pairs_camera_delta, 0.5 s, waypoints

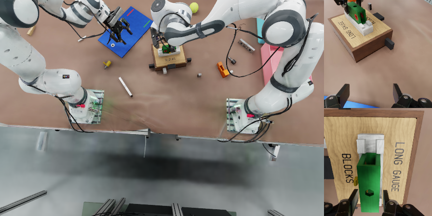R 70 -385 1019, 25 16 95, -18 -96 21, 42. L -216 -441 1028, 60 46 65, -45 87 -20, 73. Camera 1035, 0 -22 -98

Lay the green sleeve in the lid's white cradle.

R: position x=-1 y=+0 z=+1 rotation rx=-0.6 ry=-0.2 rz=+0.1 grip=-42 | L: position x=+0 y=+0 z=+0 grip=+1
